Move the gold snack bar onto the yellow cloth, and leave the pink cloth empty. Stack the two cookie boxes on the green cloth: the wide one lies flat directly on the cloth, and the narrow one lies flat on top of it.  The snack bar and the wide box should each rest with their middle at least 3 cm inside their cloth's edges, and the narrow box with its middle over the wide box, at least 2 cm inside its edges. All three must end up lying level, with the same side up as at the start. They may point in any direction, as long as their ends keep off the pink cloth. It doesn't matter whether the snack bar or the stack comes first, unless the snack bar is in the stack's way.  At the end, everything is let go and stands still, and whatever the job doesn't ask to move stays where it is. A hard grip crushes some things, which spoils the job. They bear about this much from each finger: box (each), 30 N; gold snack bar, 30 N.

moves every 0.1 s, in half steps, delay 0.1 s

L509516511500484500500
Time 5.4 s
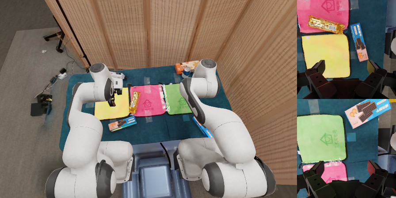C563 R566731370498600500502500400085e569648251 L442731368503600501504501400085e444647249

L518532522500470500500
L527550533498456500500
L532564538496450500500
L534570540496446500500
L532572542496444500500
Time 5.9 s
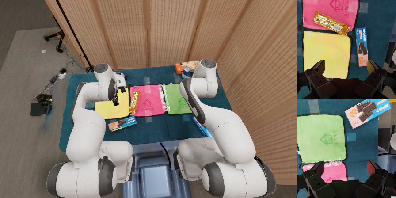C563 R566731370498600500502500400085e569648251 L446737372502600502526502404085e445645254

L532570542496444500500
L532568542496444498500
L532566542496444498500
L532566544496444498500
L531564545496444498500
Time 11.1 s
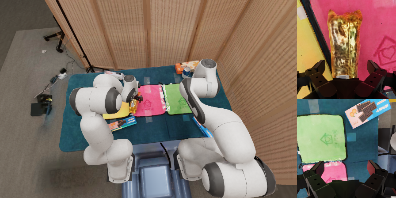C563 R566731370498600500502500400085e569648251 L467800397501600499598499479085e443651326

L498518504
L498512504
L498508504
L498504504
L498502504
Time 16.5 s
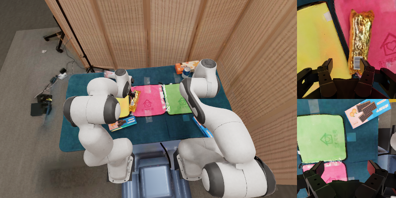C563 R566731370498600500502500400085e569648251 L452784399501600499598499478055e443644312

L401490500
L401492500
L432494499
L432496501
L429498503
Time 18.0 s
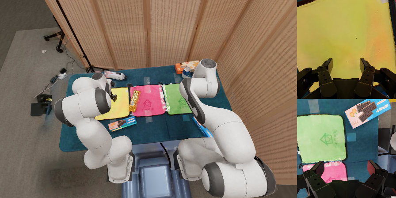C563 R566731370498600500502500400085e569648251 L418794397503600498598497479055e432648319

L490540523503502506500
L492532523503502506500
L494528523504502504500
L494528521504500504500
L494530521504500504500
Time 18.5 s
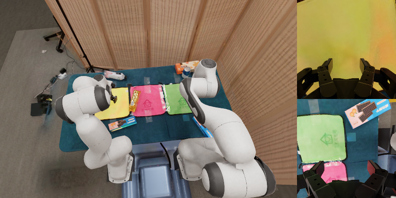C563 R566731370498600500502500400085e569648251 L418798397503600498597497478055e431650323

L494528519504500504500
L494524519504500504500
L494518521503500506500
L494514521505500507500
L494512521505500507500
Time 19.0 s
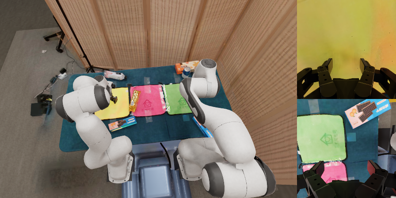C563 R566731370498600500502500400085e569648251 L418801397503600498597497477055e430651325

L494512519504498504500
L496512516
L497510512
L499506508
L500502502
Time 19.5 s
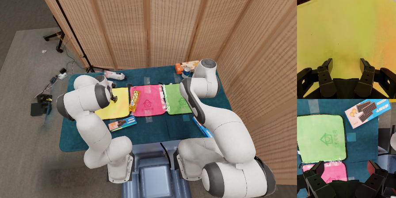C563 R566731370498600500502500400085e569648251 L417802400501600499598499478055e430652327

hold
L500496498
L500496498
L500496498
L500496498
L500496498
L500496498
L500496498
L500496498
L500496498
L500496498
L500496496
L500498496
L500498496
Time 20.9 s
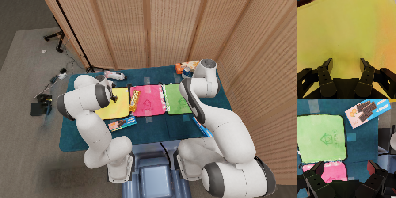C563 R566731370498600500502500400085e569648251 L417802400500600500598500478055e430653327

L501500494
L501500494
L513474495500500500530
L524446497500500500530
L549416495500500500526
L573394494498500500516
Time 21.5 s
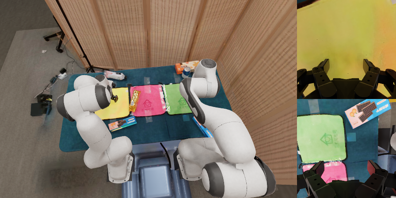C563 R566731370498600500502500400085e569648251 L418798400500600500597500478078e432650323

L600394490498500500507
L616402488
L618428484
L615452482
L598470482
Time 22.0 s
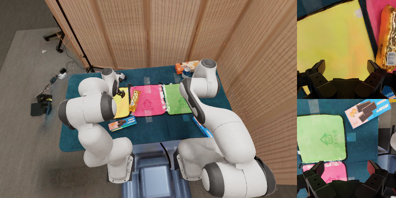C563 R566731370498600500502500400085e569648251 L437781400499600501597502476085e440644311

L594480484
L592484487496496496500
L588484489
L567488491
L557488492
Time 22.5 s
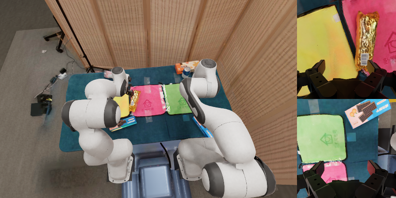C563 R566731370498600500502500400085e569648251 L453778399499600501597501476085e444643307

L549490493
L547490495
L545492495
L541492496
L536492498
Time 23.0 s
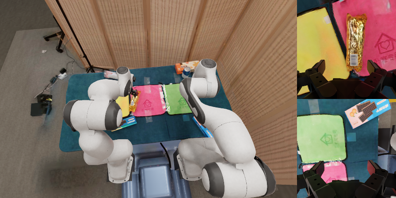C563 R566731370498600500502500400085e569648251 L460777398499600501597501477085e446642306

L534492498
L532492499
L532492499
L530492501
L526494501
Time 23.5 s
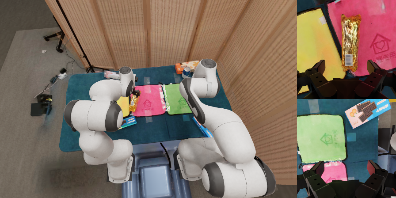C563 R566731370498600500502500400085e569648251 L463776398499600501597501477085e447642306

L520494502
L516494502
L514496501
L514496501
L514496501
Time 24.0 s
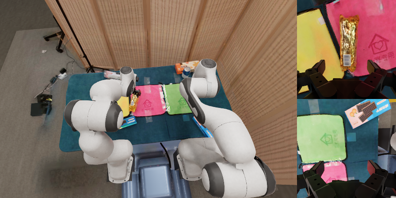C563 R566731370498600500502500400085e569648251 L464776397499600501597501477085e447642305

L514496503
L510498503
L506500503
hold
L500504500
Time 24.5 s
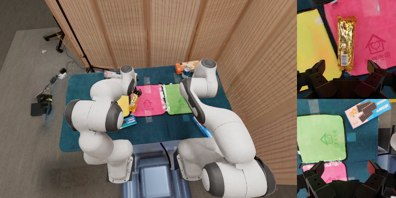C563 R566731370498600500502500400085e569648251 L466775398500600500598500478085e447642305

L500504500
L500504500
L500504500
L500504502
hold
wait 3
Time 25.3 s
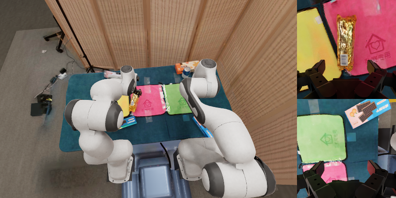C563 R566731370498600500502500400085e569648251 L466775398501600499598499478085e447643307

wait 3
L499530508
L498558516502502502500
L500576522
L498594522502504502500
L498596522
L498588520
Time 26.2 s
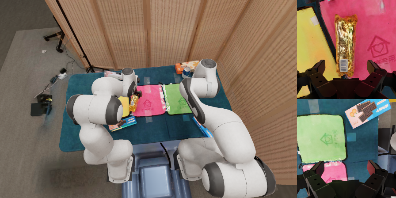C563 R566731370498600500502500400085e569648251 L466787399501600499597499476085e446646315

L498576516
L501560514
L501546512
L501536512506502503500
L501526512506502503500
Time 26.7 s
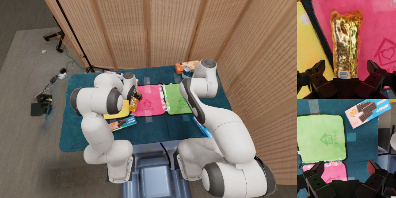C563 R566731370498600500502500400085e569648251 L466798400501600498597499476085e444651326

L499522510506502503500
L499520510
L499520510
L499520508
L499518508
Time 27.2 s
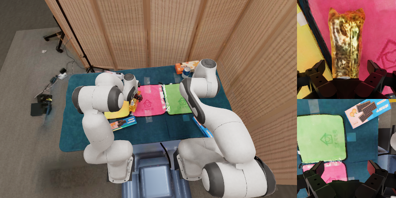C563 R566731370498600500502500400085e569648251 L466802400501600498597499476085e444653329

L499514508
L499508508
L499504510
L499500510
L499500508
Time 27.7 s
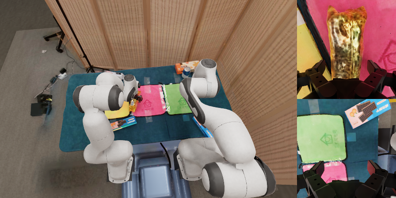C563 R566731370498600500502500400085e569648251 L466804400501600498597499476085e445654331

L499500508
L502500504
hold
hold
hold
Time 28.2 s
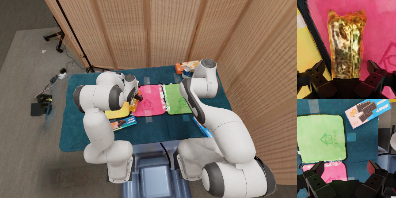C563 R566731370498600500502500400085e569648251 L466804401500600500597500475085e445654331

hold
hold
L498498498500500500471
L498496498500500500471
L498496498500500500475
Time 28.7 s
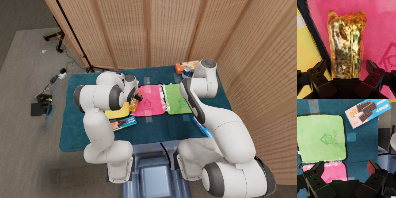C563 R566731370498600500502500400085e569648251 L466804401500600500597500475071e445654331

L498496498500500500485
L498496498500500500495
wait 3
L500488498
L500478498
L500460498
L500442496
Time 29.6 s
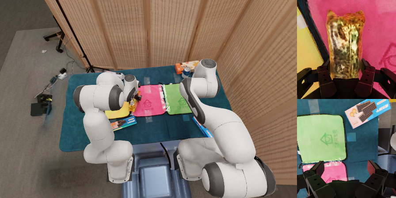C563 R566731370498600500502500400085e569648251 L466803402500600501597501475056e445653330

L501448494
L499458492
L497472490
L497484488
L497490488494500497500
